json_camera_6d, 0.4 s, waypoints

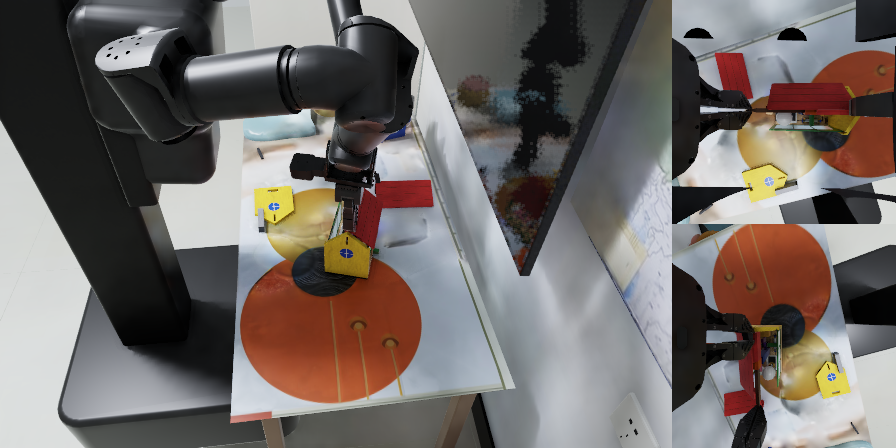R 34 0 1205, 2 58 81, 19 -80 57, 15. L 70 -129 1370, 0 70 71, -98 -15 14, 4. Camera 1032, 0 -70 -71
{"right": {"position": [0.034, 0.000, 1.205], "rotation": [-0.981, -0.146, 0.128, 0.194, -0.800, 0.568], "gripper": 0.015}, "left": {"position": [0.070, -0.129, 1.370], "rotation": [-0.208, 0.697, -0.686, -0.978, -0.150, 0.144], "gripper": 0.004}}

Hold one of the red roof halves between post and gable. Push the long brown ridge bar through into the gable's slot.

{"right": {"position": [0.035, 0.000, 1.205], "rotation": [-0.981, -0.146, 0.130, 0.195, -0.800, 0.568], "gripper": 0.000}, "left": {"position": [0.068, -0.124, 1.365], "rotation": [-0.205, 0.702, -0.682, -0.979, -0.147, 0.142], "gripper": 0.000}}
